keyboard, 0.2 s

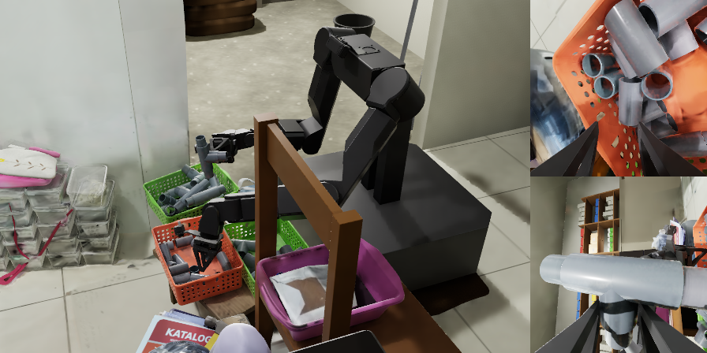R -161 1009 1594, -25 -24 -94, 10 96 -28, 36. L -178 1181 1266, -19 90 -38, 16 41 90, 39. Camera 1279, 0 56 83, 100 0 0

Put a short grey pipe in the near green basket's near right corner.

R> a10 f14 w16 i13 q3 j1 x36 L> a5 f21 s10 q1 x4
